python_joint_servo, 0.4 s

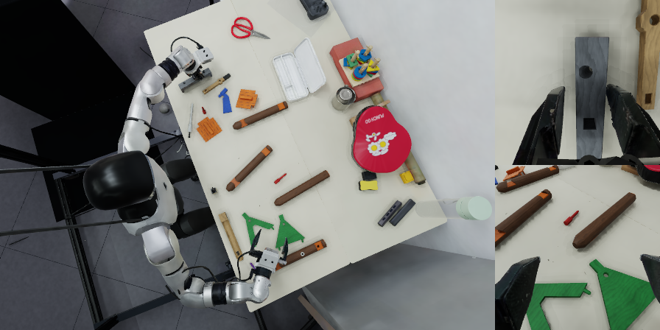R joints -6 -53 -18 7 31 15 70, 293 -250 121, 59 71 -37, 77 -64 1, 83. L joints -63 73 -64 59 -59 58 -38, 271 427 34, 26 6 -96, 17 -99 -1, 36. Camera 240 -160 1040, 7 17 -98, 93 -37 0
right.servo_j([-0.108, -0.931, -0.313, 0.123, 0.538, 0.264, 1.213])
right.gripper.move(0.083)
left.servo_j([-1.101, 1.272, -1.116, 1.027, -1.024, 1.012, -0.668])
left.gripper.move(0.036)

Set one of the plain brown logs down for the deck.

left.servo_j([-1.165, 1.404, -1.106, 0.856, -1.049, 1.139, -0.657])
left.gripper.move(0.037)
